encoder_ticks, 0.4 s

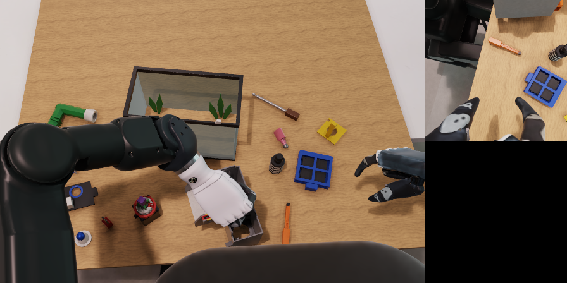R joints -100 -85 118 -27 40 14 6, 355 -264 187, -18 37 -91, 96 25 -8, 44, tips 11 89 175, 12 147 182, -3 97 122, -22 100 124, -41 101 123. L joints -95 26 -115 12 85 -10 60, 344 -37 120, 19 -57 -80, -96 -28 -2, 10, tips -10 100 173, -10 133 184, 4 98 123, 23 100 124, 41 103 123. Camera 109 34 886, 45 -2 -89, -5 -100 0
910,1084,3392,1744,2502,2208,2111,44,11,89,175,12,147,182,-3,97,122,-22,100,124,-41,101,123,969,2339,743,2179,3017,1939,2725,10,-10,100,173,-10,133,184,4,98,123,23,100,124,41,103,123

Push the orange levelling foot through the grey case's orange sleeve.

910,1084,3392,1744,2502,2208,2111,49,11,89,175,12,147,182,-3,97,122,-22,100,124,-41,101,123,978,2314,732,2219,3046,1961,2780,0,-10,100,173,-10,133,184,4,98,123,23,100,124,41,103,123
